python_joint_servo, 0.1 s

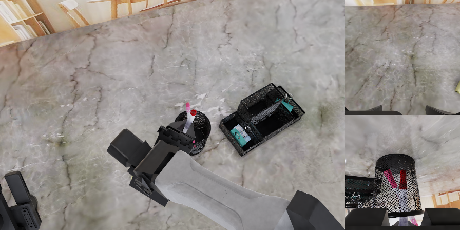R joints 36 110 77 -45 45 -102, 406 -113 119, 54 -48 -69, 71 70 7, 11. L joints 8 66 64 -43 6 6, 299 251 198, 71 0 -70, 0 -100 0, 74. Camera 147 1 742, 42 -12 -90, -27 -96 0
right.servo_j([0.632, 1.913, 1.346, -0.780, 0.789, -1.782])
right.gripper.move(0.011)
left.servo_j([0.144, 1.154, 1.115, -0.751, 0.100, 0.096])
left.gripper.move(0.074)

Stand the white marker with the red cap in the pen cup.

right.servo_j([0.632, 1.913, 1.346, -0.780, 0.790, -1.782])
right.gripper.move(0.032)
